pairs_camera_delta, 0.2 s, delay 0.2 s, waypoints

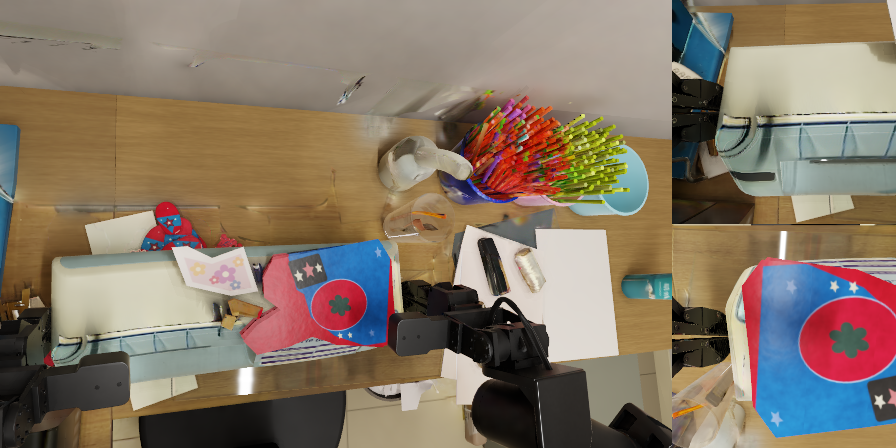R 115 116 794, -40 -12 91, 3 -99 -12, 0. L -386 128 621, -28 -19 94, -4 98 18, 0. Camera 842, 32 -13 -94

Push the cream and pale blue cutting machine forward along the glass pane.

R: position x=-22 y=-3 z=-25 rotation rx=+1.0 ry=-2.4 rz=-1.8 grip=+1 | L: position x=+31 y=-8 z=-1 rotation rx=+0.1 ry=+3.1 rz=+2.1
